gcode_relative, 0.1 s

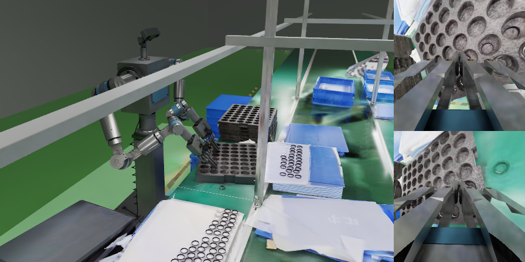R 446 -100 87, 47 43 -77, 6 -89 -45, 2. L 395 119 90, 44 33 -83, -27 -84 -48, 1. Camera 930 -1745 909, -31 89 -34, 94 33 0

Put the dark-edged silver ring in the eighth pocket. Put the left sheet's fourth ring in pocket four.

T1 G91 G1 X-1.1 Y0.0 Z-4.3 A0.1 B0.2 C0.0 S0.0
T2 G91 G1 X1.1 Y-1.2 Z-5.2 A-0.3 B-0.1 C-0.2 S0.0
